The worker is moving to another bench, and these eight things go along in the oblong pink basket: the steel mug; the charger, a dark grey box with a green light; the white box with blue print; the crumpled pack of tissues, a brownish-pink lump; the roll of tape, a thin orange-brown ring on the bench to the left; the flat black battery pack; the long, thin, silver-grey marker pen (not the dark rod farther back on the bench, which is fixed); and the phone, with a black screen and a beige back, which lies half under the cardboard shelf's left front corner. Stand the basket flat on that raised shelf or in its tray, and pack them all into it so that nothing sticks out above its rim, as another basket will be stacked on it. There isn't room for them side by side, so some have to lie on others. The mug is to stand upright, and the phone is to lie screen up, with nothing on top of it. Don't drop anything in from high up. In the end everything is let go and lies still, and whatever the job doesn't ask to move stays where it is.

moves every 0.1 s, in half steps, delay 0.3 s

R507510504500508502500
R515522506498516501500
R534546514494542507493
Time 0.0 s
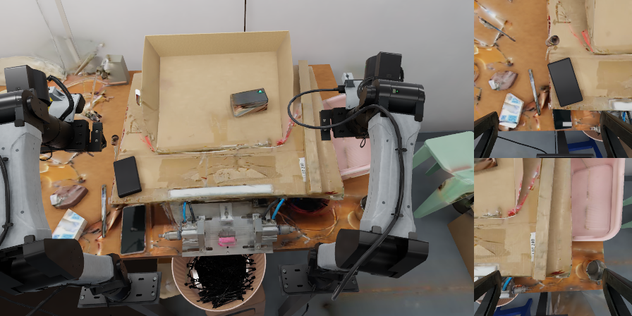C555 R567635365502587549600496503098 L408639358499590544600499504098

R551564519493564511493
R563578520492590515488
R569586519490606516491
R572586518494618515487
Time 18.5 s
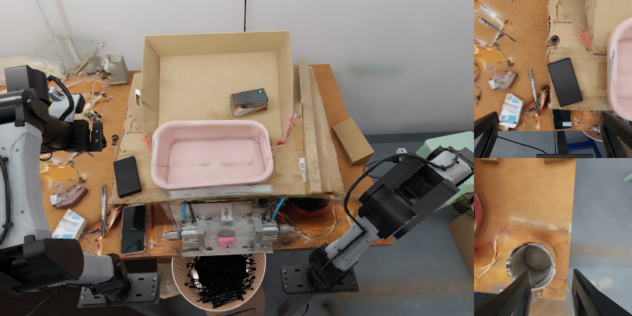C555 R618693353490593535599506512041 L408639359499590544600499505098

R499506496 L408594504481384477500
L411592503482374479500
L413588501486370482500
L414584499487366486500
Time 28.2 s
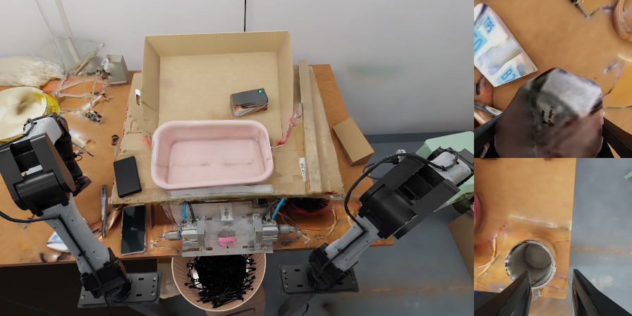C555 R618693352490594534599506512041 L370699362473595483442498581078

L641396506507606498500
L645404507507612498500
L649412506504616499500
L649416504504618499500
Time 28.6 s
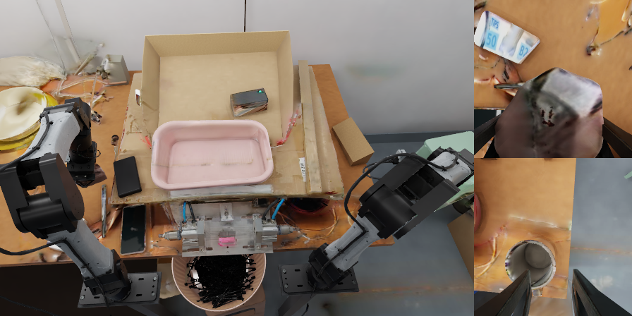C555 R618693352490594534599506512041 L390681363469595499486496599078

L652418509508618502500
L657416516512620501500
L663426517515618499500
L665438516515614499500
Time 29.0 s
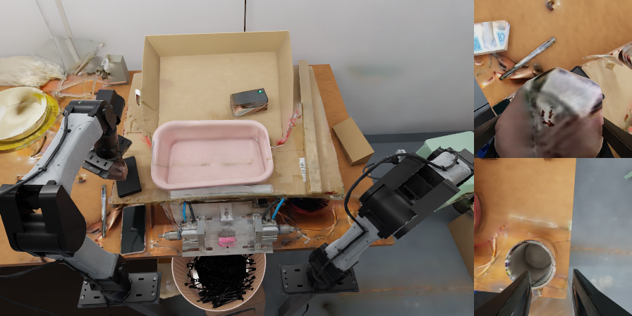C555 R618693352490594534599506512041 L414670364473595515543498590078

L669458517515608499500
L670470521515604499500
L660494519512594501500
L650510516510584500500
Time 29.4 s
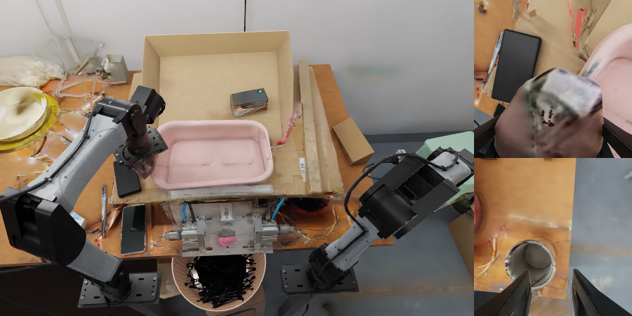C555 R618693352490594534599506512041 L439664366485594531586497550078

L619522511506564499500
L588534503502546499500
L552534496500528498500
L530532489498518500500
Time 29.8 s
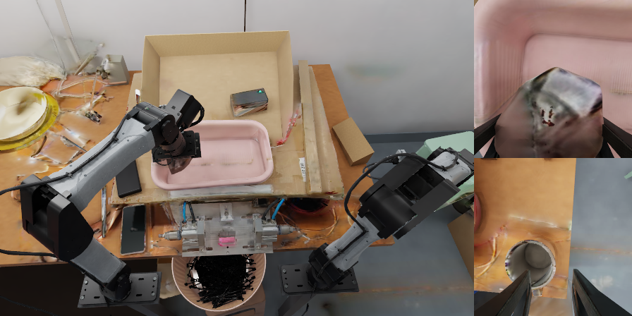C555 R618693352490594534599506512041 L464665371501591540600496507078

L520514486499512498500
L519502490499510496500
L519494490499510496500
L518494492501510496500
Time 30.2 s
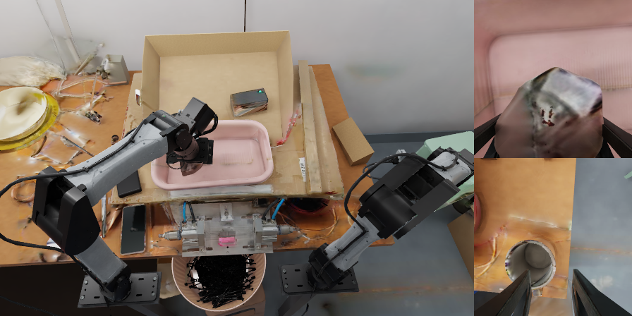C555 R618693352490594534599506512041 L471672372504591541600498495078

L518494492501510496500
L519494490499510496500
L519494490499510496500
L519494490499510496500
L519494490499508496500
L519494490499508496500
L519494490499508496500
L518494492499508496500
L518492492499508496500
L514492493501508496500
L514492495501508496500
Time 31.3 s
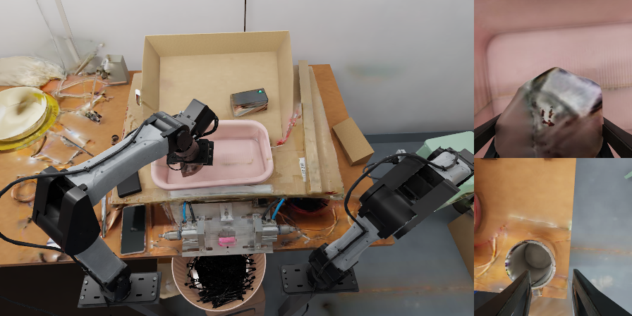C555 R618693352490594534599506512041 L471672372504591541600498494078

L514492495501506496500
L514492495501506496500
L514492495501506496500
L512492495501506496500
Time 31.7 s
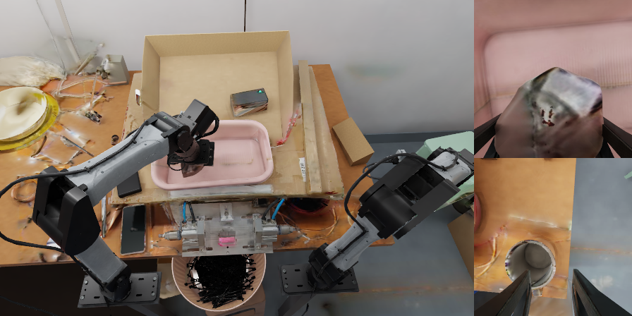C555 R618693352490594534599506512041 L471672371505591540600498494078

L512492495501506496500
L512492495501506496500
L512492495501506496500
L512492495501506496500
L512492495501506496500
L507492498
L504492499
L502492499
L502492499
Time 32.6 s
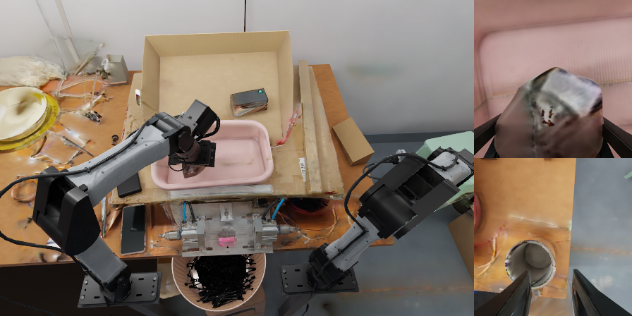C555 R618693352490594534599506512041 L472673371506592540600497492078

L502492500
L502504500
L502514499
L500538498
L500554500
L500556500
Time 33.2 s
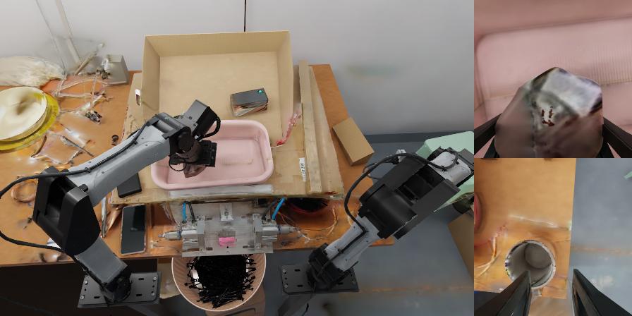C555 R618693352490594534599506512041 L473673371507591540600496491078

L499552498
L500542500
L498536500
L498522500
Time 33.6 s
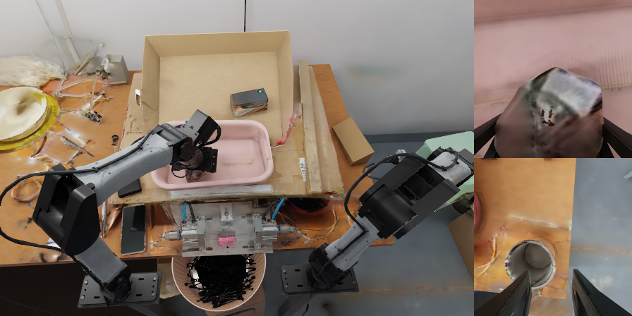C555 R618693352490594534599506512041 L474681372508591542599495491078

L499514498
L499510498498498501518
L499510498498498501518
L499510498498500501510
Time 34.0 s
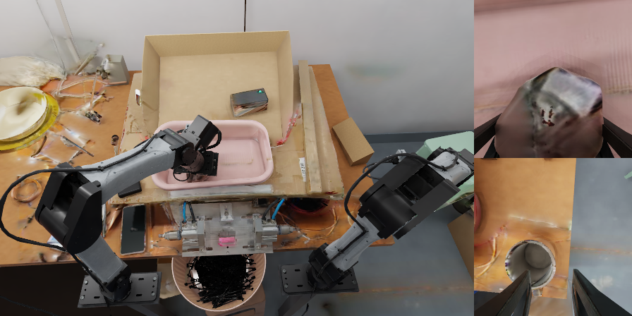C555 R618693352490594534599506512041 L474685372508591542599495490078

L499510498
L499510498
L499510498
L501498504
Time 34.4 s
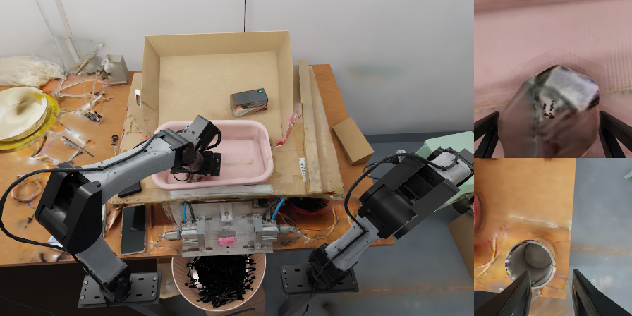C555 R618693352490594534599506512041 L474685372508591542599496490094

L506486510
L504450509
L505412514
L479382511508494494500
L450372504510492492500
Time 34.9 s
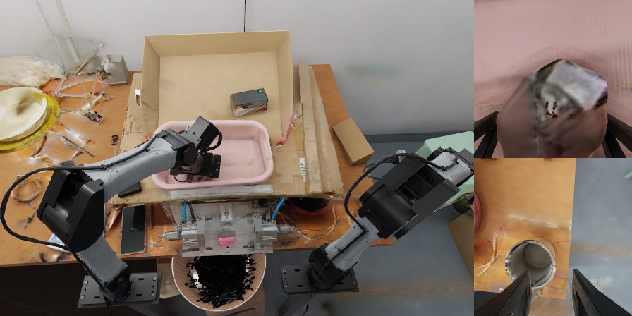C555 R618693352490594534599506512041 L473686371506592538600498491094

L410372496513486491500
L387374497517480488500
L369402497517474490500
L361428495514472493500
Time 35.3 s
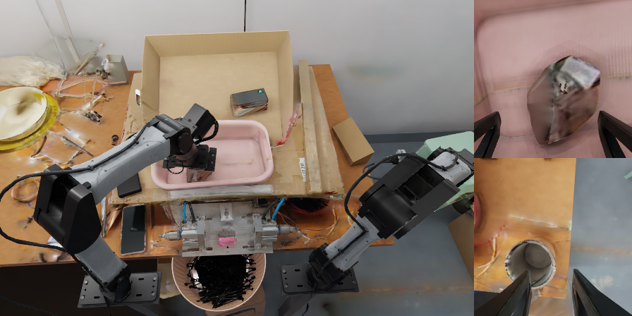C555 R618693352490594534599506512041 L468674369503594535600499493094

L353462493509468496500
L349490486504466499500
L362514485502466499500
L375522488504468499500
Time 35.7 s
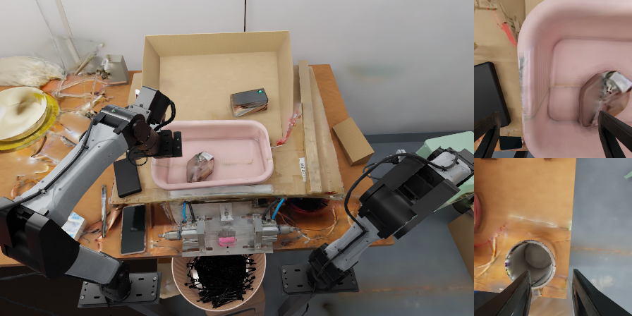C555 R618693352490594534599506512041 L445661369500591542599495509094

L412536491504478499500
L442544492504486499500
L473538491
L488524491
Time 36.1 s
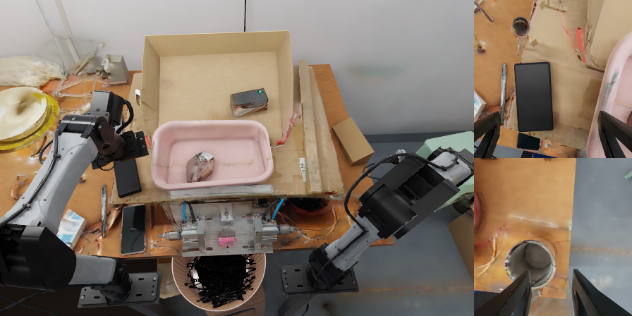C555 R618693352490594534599506512041 L422664368491590542595495531094

L493502494
L493492496
L492486498506500499500
L492486498
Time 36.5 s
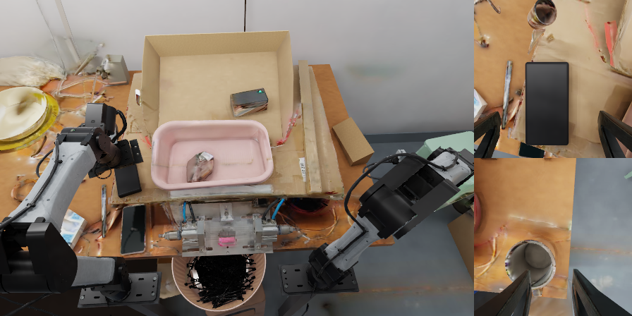C555 R618693352490594534599506512041 L417673367490591541594495534094

L495488497
L494488499
L495488497
L494486499
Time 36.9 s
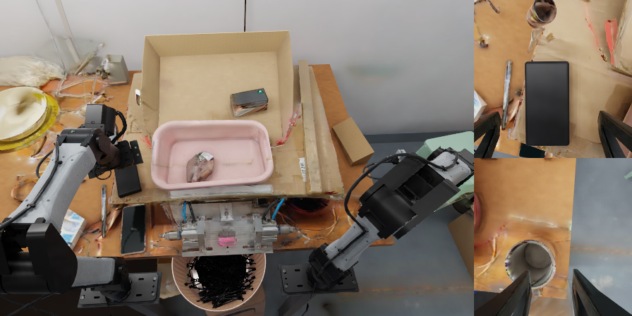C555 R618693352490594534599506512041 L417673367490590541594495533094

L494486499
L494486499
L494486499
L494486499
L494488499
L496492499
L498496500
hold
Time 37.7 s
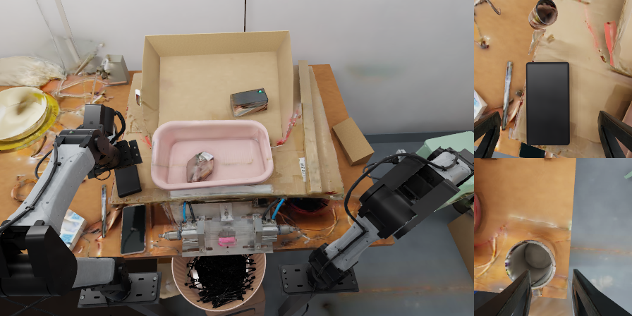C555 R618693352490594534599506512041 L417672367490590543594495533094

hold
L498512500
L498526500
L499556496
L499576494
L500582492
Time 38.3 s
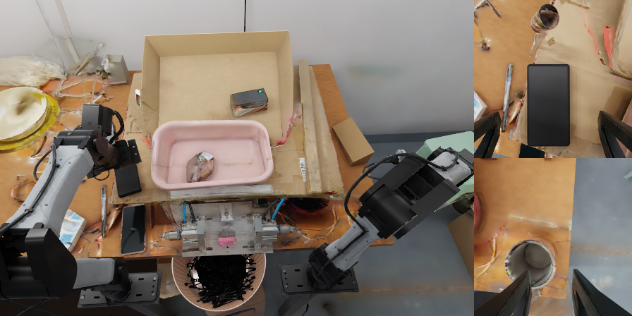C555 R618693352490594534599506512041 L416672367490589544594494534094

L501576494
L501558496
L501550494492500500500
L501534494492500500500
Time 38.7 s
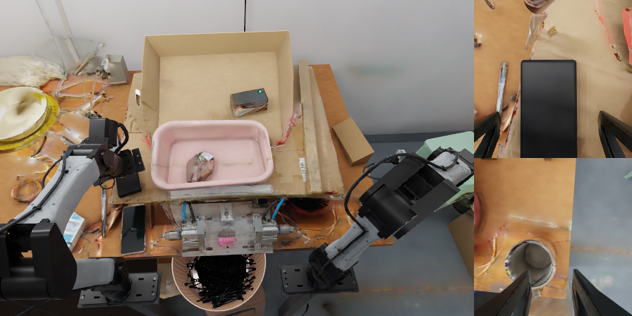C555 R618693352490594534599506512041 L416683367490588546594493533094

L501524496494500501500
L500516498496502499460
L500516498494502499460
L501516496494500501460
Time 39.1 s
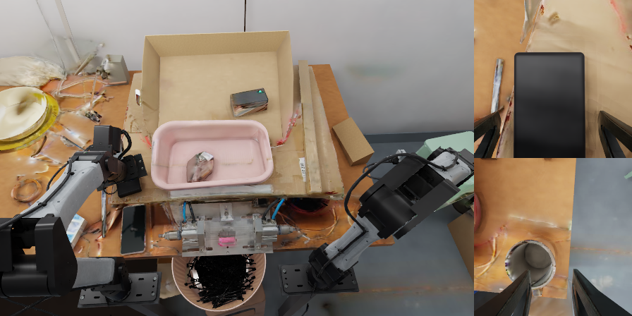C555 R618693352490594534599506512041 L416688367490589545594494533094

L501514496494500501460
L501514496494500501460
L501514496494500501460
L501514496
